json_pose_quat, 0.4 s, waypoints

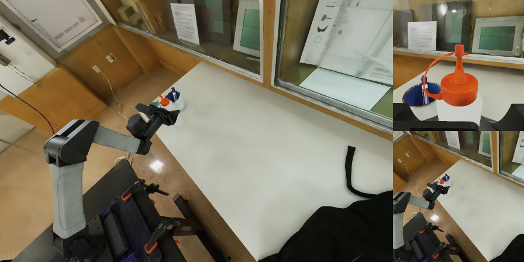R 532 248 105, 97 25 -4, 25 -97 1, 50. Camera 409 -328 617, 17 60 -79, 70 -64 -33
{"arm": {"position": [0.532, 0.248, 0.105], "rotation": [0.083, -0.716, -0.095, -0.686], "gripper": 0.050}}

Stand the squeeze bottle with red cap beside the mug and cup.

{"arm": {"position": [0.533, 0.243, 0.092], "rotation": [0.081, -0.715, -0.083, -0.689], "gripper": 0.009}}
